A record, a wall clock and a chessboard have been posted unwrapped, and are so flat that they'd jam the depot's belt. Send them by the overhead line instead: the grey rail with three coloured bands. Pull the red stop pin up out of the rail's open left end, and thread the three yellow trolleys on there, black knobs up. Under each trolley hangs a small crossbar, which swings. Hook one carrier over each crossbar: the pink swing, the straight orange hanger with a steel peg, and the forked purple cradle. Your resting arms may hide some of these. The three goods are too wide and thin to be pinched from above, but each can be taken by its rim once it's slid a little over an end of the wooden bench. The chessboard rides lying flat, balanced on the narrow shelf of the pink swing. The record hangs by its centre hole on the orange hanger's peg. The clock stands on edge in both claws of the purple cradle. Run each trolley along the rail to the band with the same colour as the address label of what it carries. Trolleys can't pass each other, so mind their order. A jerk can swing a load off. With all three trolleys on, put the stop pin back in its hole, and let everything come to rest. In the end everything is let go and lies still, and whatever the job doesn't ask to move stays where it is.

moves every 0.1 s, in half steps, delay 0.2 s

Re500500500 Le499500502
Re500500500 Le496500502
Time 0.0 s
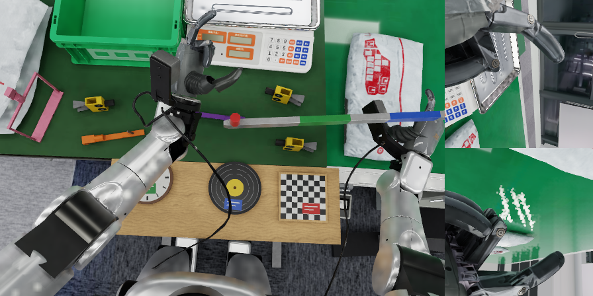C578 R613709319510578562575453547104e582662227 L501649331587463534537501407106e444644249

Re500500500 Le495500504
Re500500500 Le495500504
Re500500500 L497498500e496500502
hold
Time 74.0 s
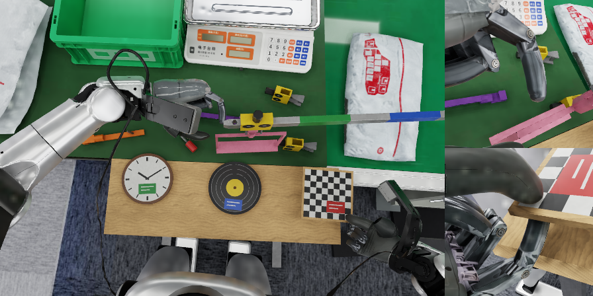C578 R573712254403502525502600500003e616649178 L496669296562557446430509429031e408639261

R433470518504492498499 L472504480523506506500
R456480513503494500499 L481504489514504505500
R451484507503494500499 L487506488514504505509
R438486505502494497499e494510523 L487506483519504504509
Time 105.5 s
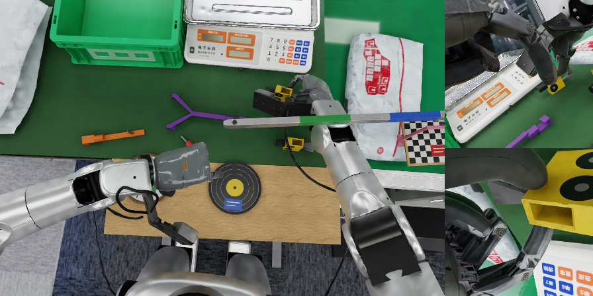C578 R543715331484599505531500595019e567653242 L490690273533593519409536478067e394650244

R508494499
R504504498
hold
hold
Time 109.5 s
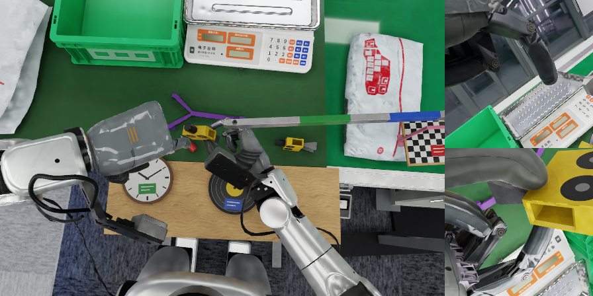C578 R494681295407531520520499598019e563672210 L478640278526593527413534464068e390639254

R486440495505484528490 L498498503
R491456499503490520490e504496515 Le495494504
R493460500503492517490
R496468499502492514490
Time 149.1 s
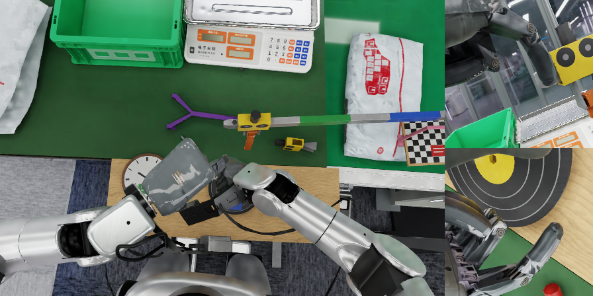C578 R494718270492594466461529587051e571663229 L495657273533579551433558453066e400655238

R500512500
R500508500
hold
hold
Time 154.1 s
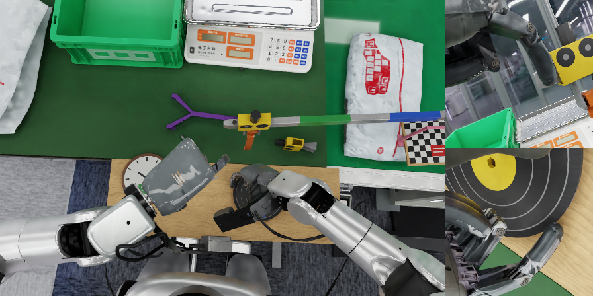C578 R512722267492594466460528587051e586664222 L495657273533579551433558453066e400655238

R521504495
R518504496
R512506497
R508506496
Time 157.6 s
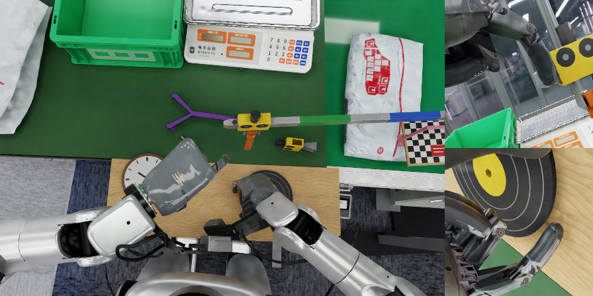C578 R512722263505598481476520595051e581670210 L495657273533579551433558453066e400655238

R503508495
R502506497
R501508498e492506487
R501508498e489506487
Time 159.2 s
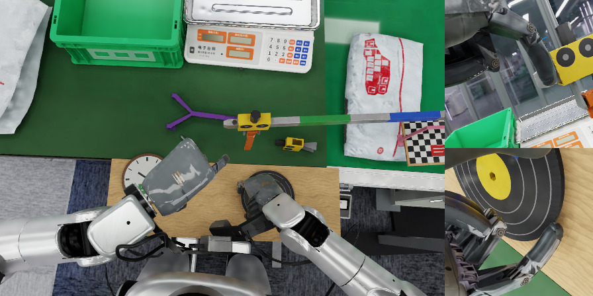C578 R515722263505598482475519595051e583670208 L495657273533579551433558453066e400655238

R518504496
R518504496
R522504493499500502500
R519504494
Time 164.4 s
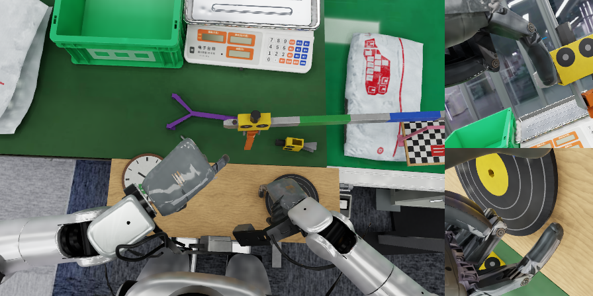C578 R528721260506598481476520595052e593667203 L495657273533579551433558453066e400655238

R500504500
R500504500
R500506500
R500506500
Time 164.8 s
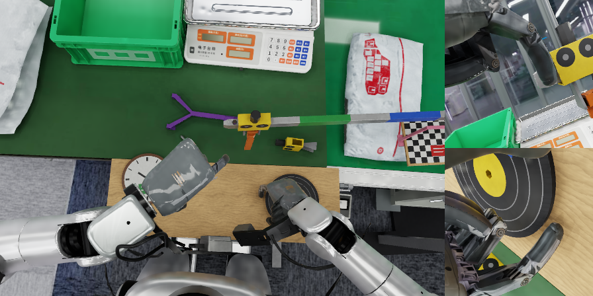C578 R528722260506598481476520595052e592667203 L495657273533579551433558453066e400655238

R502504501
R500504503
R499504502
R500506500
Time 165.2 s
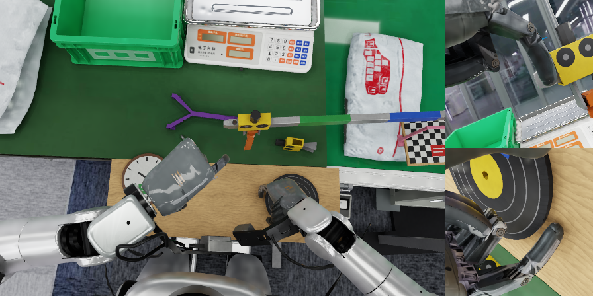C578 R528723260506598481476520595052e592667203 L495657273533579551433558453066e400655238

R500500500
hold
hold
hold
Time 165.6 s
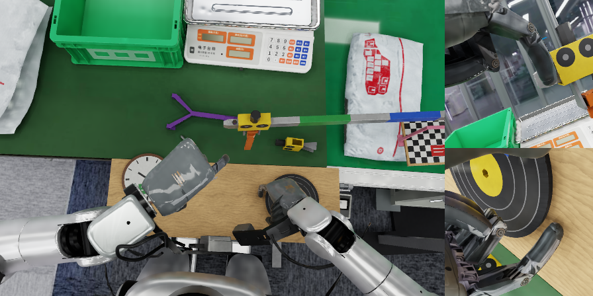C578 R528723260506598481476520595052e592667203 L495657273533579551433558453066e400655238

R510502500
R516502499
R516502499
R517502497
R521502495
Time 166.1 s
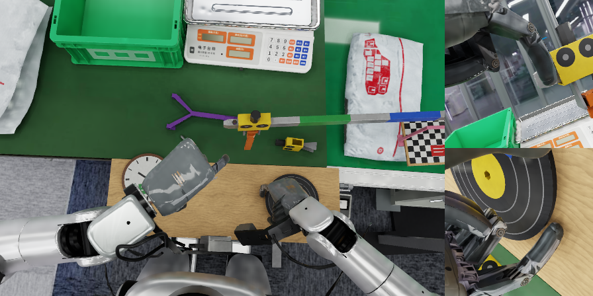C578 R529723260506598481476520595052e593667203 L495657273533579551433558453066e400655238

R518502496
R518502496
R521502495
R518502496
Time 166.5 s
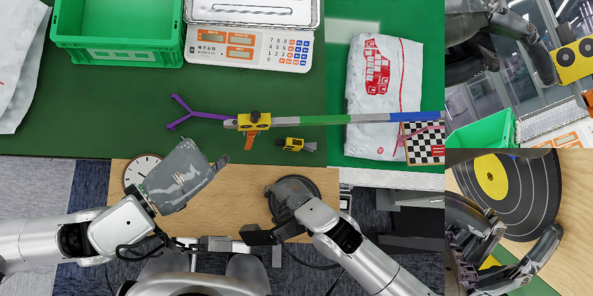C578 R532723260506598481476520595052e595666202 L495657273533579551433558453066e400655238

R520502497500500500500
R522502496
R518502496
R518502496
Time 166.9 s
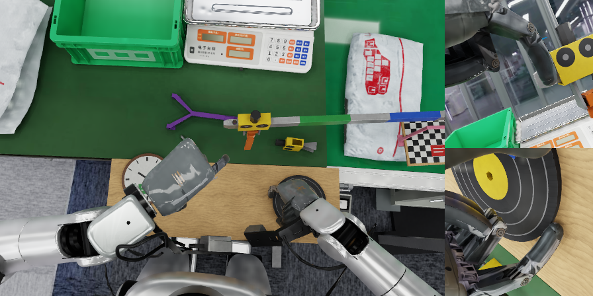C578 R535723260505598481476519595052e597665202 L495657273533579551433558453066e400655238

R521502495
R518502496
R518502496
R522502493
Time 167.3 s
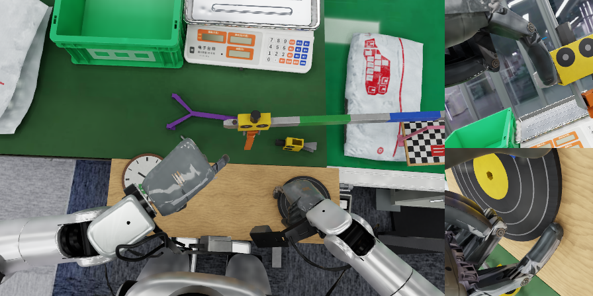C578 R538723259505598481476519595052e600664201 L495657273533579551433558453066e400655238

R518502496
R518502496
R521502495500500500500
R520502497
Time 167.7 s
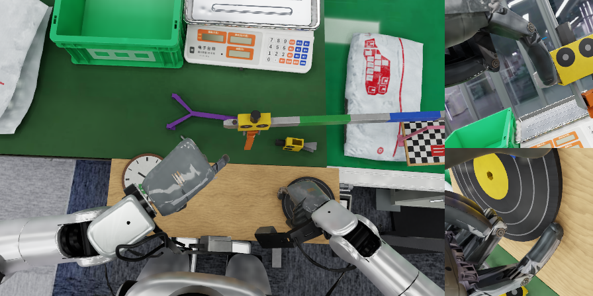C578 R540723259505598481476519595052e602663200 L495657273533579551433558453067e400655238

R518502496
R522500493
R518500496
R518502496
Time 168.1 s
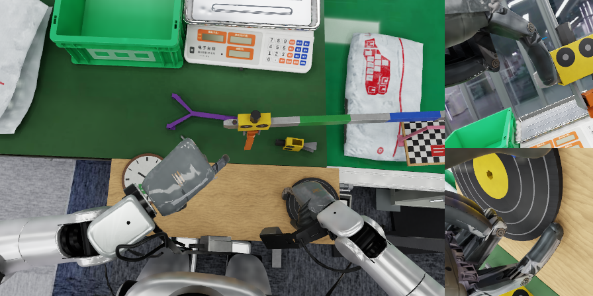C578 R543723258505598482476519595052e604662199 L495657273533579551433558453067e400655238

R520502497
R518502496
R518502496
R521500495
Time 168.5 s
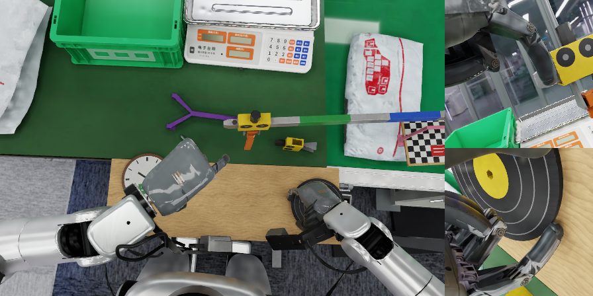C578 R546723258505598482476519595052e606660198 L495657273533579551433558453067e400655238

R518500496
R517502497
R515502496
R518502496
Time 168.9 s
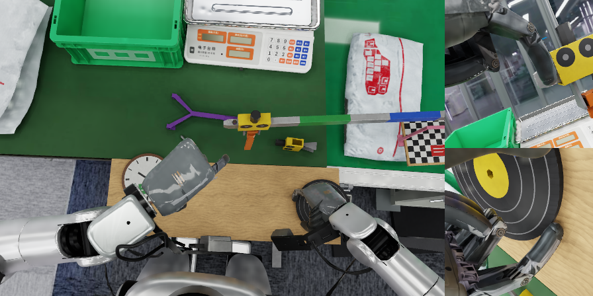C578 R549723258505598482476519595052e607659197 L495657273533579551433558453067e400655238

R518502496
R518502496
R518502496
R515502496
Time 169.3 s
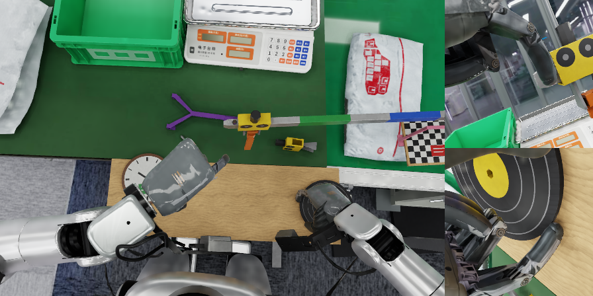C578 R552723257505598482476519595052e609658197 L495657273533579551433558453067e400655238

R510502497
R506500499
R504500498
R504502498
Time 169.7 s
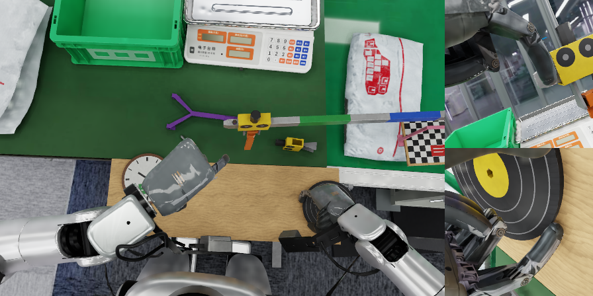C578 R553723257505598482476519595052e610657196 L495657273533579551433558453067e400655238

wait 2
R501468498
R500434500
R507440497494510508500
R517466490487520515500
R524488483481526516500
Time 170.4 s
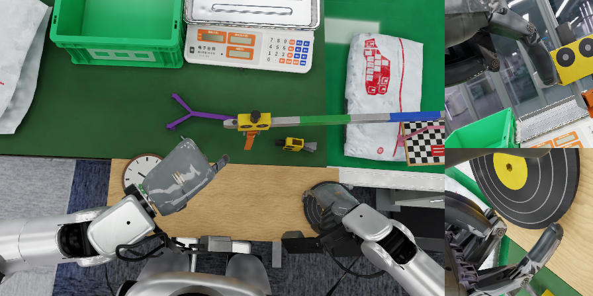C578 R554716256504598480477521595052e612655195 L495657273533579551433558453067e400655238

R523494485481528516500
R523500485480530518500
R525502486480530518500
R527500487480528518500
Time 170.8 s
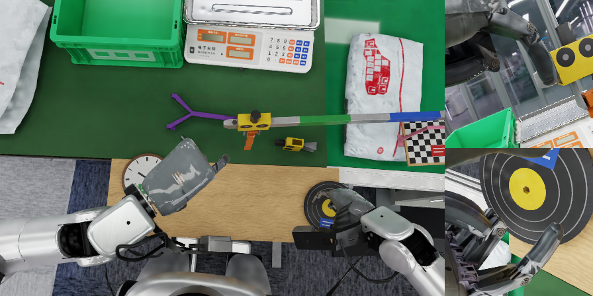C578 R558712254487594468492531595052e614653190 L495657273533579551433558453067e400655238

R527500490482528519500
R527502493480530518500
R527502493480530518500
R526500494482530519495
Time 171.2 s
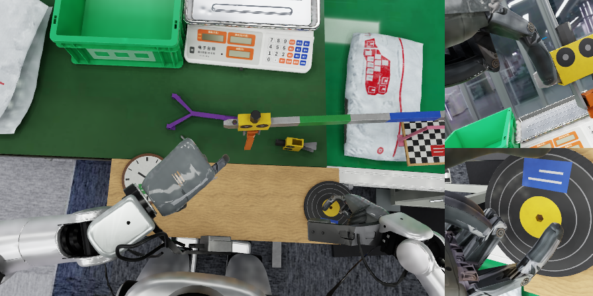C578 R564712251467585460506545589052e615652186 L495657273533579551433558453067e400655238

R526500494480530518495
R526502494481530516500
R526502494483528517500
R527502497482530519500
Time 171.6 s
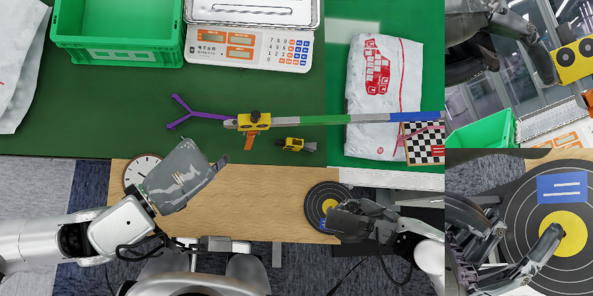C578 R569712250447573458518559579051e615651182 L495657273533579551433558453067e400655238

R526500499480530518500
R523500499482530519494
R523500499482528519494
R524502500480528520500
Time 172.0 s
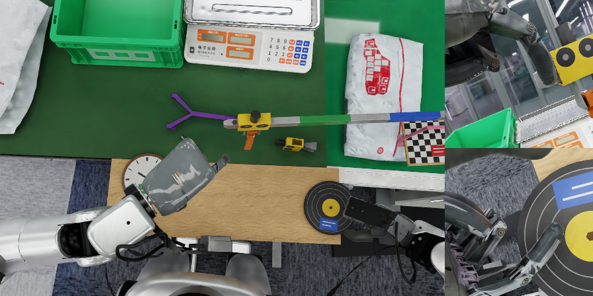C578 R575712250429559462525572565049e615651179 L495657273533579551433558453067e400655238

R523502502482530519500
R520502502482530519500
R520502502482530519500
R521502505482530519494e510490503
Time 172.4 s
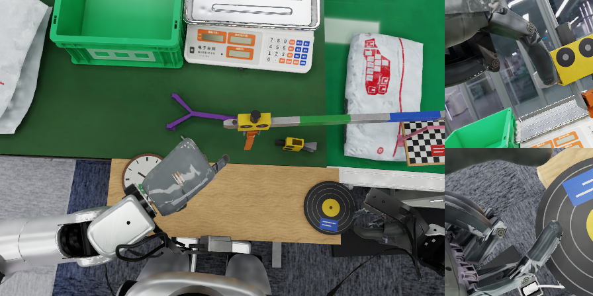C578 R580712250415543471526583549044e615651178 L495657273533579551433558453067e400655238

R518504506480530520494e517484507
R521504505480528518500
R521504508481528516500
R519504508482528519500
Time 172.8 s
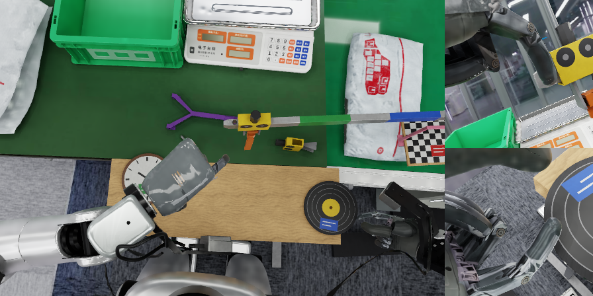C578 R584712250405527486521593531038e616649178 L495657273533579551433558453067e400655238

R514506508482528519500e515488510
R508504506489518512500e521480515
R511504505490514507500
R510504510489518512500
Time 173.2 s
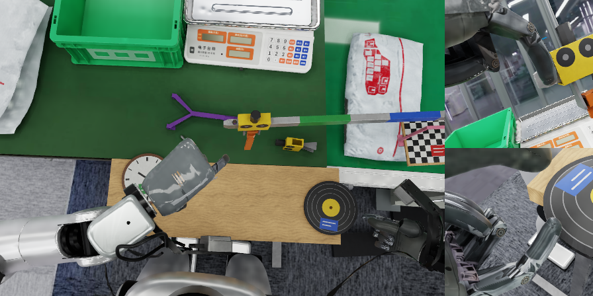C578 R587713252401513503513598515038e617648178 L495657273533579551433558453067e400655238

R507506507489516512500
R503506510489518512500e510494514
R502508511488520513500e510492517
R507508510489516512500
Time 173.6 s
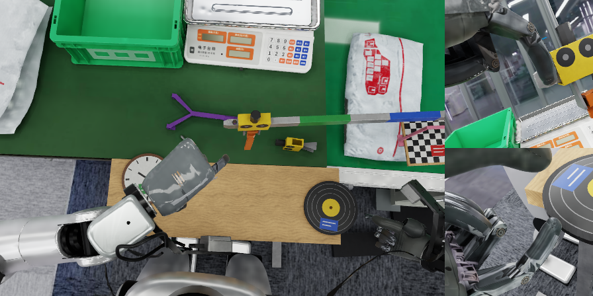C578 R589714253401506514506600506038e618647180 L495657273533579551433558453067e400655238

R504504508494510508500
R497502505
R496500502
R498500503
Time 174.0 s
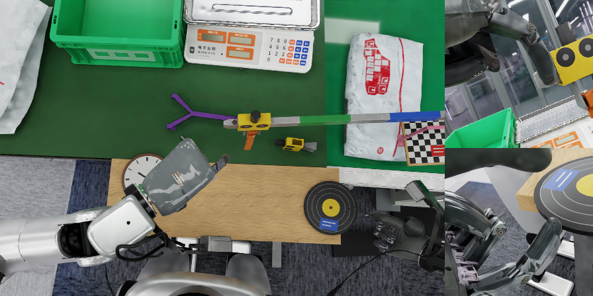C578 R590715254403500523500600499038e619647181 L495657273533579551433558453067e400655238

R498500503
R496498502
hold
hold
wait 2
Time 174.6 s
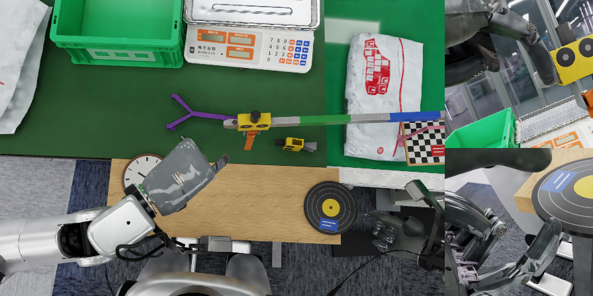C578 R590715254403500523499600499038e619647182 L495657273533579551433558453067e400655238

R497522505500486500495
R493542510501472498495
R492546521503470500495
R491536526503476500500
R494522523503484500500e489510563
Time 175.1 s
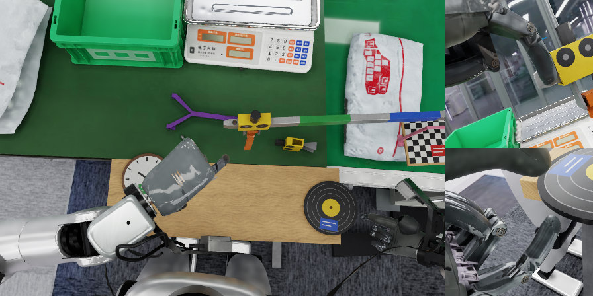C578 R589721253400500510500600498033e616651187 L495657273533579551433558453067e400655238

R487512515502490501500e497498545
R487508511501492498500
R489506509503494500500
R487504505
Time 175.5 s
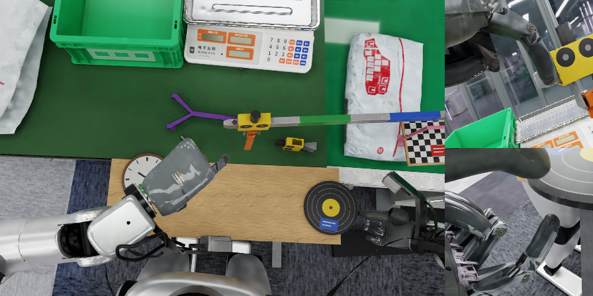C578 R586726256400500498500600499031e613654198 L495657273533579551433558453067e400655238

R486500502
R484500501e509490504
R487500498e511488505
R493498503
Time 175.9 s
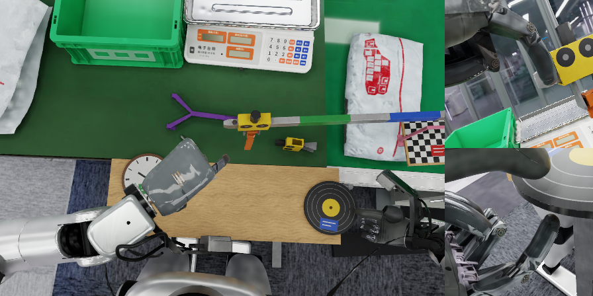C578 R583727257400500497500600500031e612655199 L495657273533579551433558453067e400655238

R495496504
hold
hold
hold
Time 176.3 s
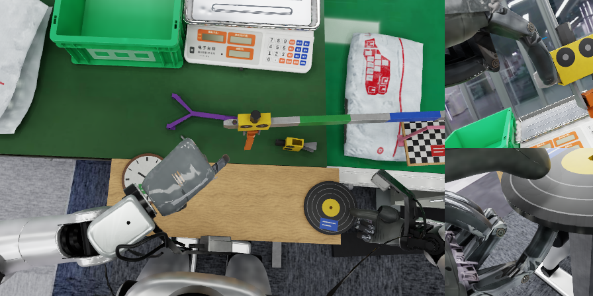C578 R581727257400500496500600500031e613654200 L495657273533579551433558453067e400655238

hold
R503500500500500500471
R502500501500500500471
hold
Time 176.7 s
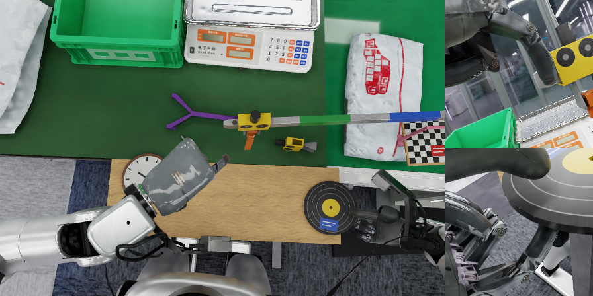C578 R581727257400500496500600500018e613653200 L495657273533579551433558453067e400655238

hold
hold
hold
hold
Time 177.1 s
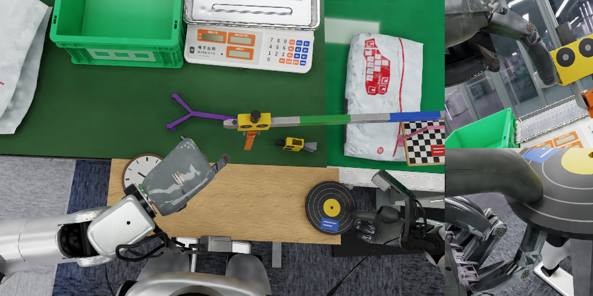C578 R581727257400500496500600500003e614653199 L495657273533579551433558453067e400655238

hold
R500482500
R498464499
R502456497
R503456495
R504474498
R504492498
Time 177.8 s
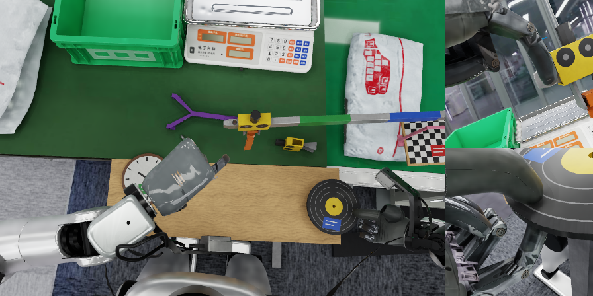C578 R581720257400500496500600500003e617650197 L495657273533579551433558453067e400655238

hold
hold
R488494513512490494500
R477488528524480490500
R469478544533480492500
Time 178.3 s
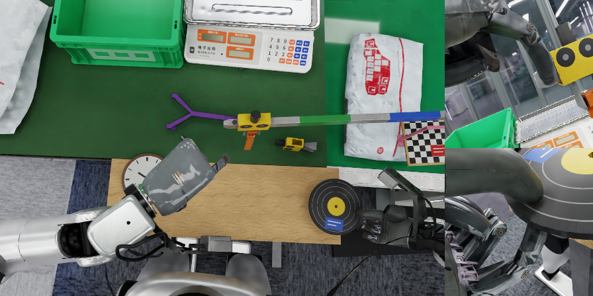C578 R581718257400501495501600501003e619648196 L495657273533579551433558453067e400656238

R469476544533482492500 Le508512479
R469470544535484493500e501496523 Le510514475
R470468545536486494500e500496520 L502502494
R475466541537490492500
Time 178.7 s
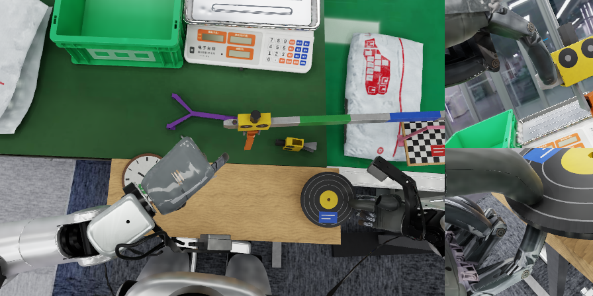C578 R576715264402511482507597523003e618649199 L495657274533579552433558453067e400656236

R475464541539492494500
R473462537538494495500
R475462539538498495500
R476462534539500494500
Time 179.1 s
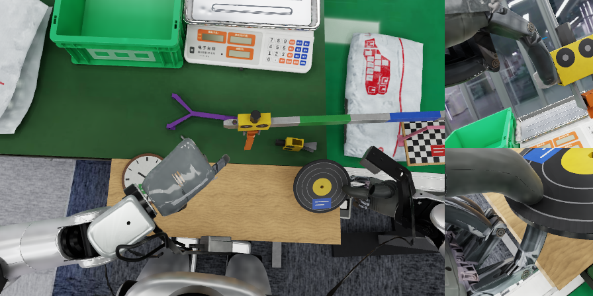C578 R571709272405522480510587549003e618648202 L495657273533579551433558453067e401657235

R475464531539502494500
R476464530538502495500
R476464530538502495500
R476466530538504495500
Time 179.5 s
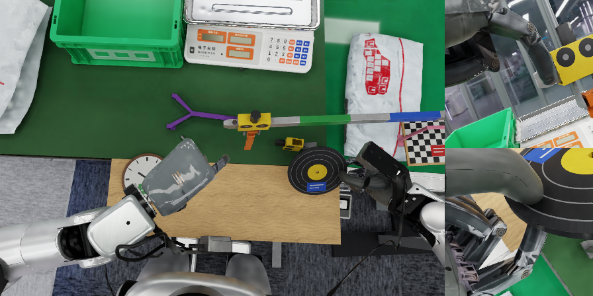C578 R567701280406533488515569571003e617649201 L495657273533579551433558453067e401657235

R473466530536504494500
R472468529537504492500 Le504504491
R472466529537504492500 Le504504491
R470470528537506492500
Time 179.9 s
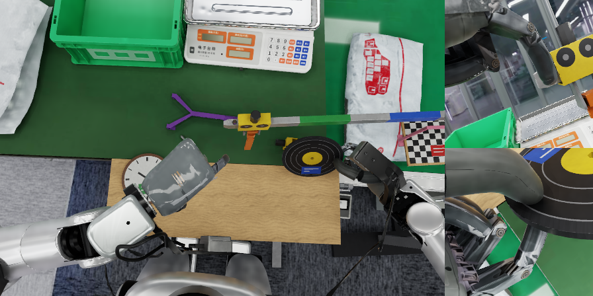C578 R563695286408540501521546586003e615652201 L495657274533579551433558453067e401657235

R469470530539506491500
R465472529537504490500
R463474530535502488500
R460476533535502488500
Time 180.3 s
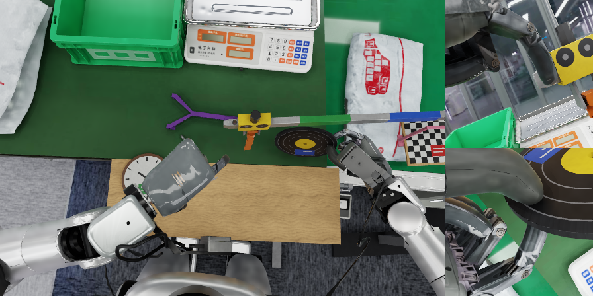C578 R558689292412545516527519594003e610656203 L495657273533579551433558453067e401658234

R455478532535502486500e457526523
R450484528530498485500 L499530502
R449486527527498487500 L499560504
R457490523523498489500 L495572504
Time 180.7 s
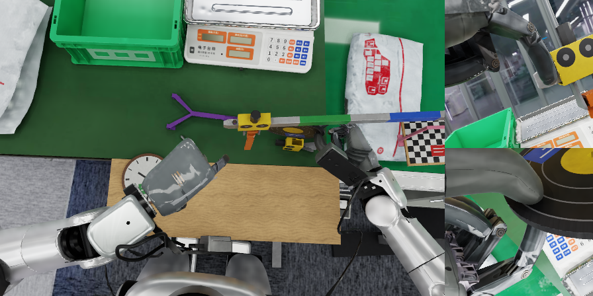C578 R550685298418549529528492596003e604660207 L495658274533579552434559453067e401658233

R446496520515490489500 L495568504
R437504519510486485500 L498566503
R437502516508486486500 L496562502e492496504
R456500510506492492500 L496544502e493494510
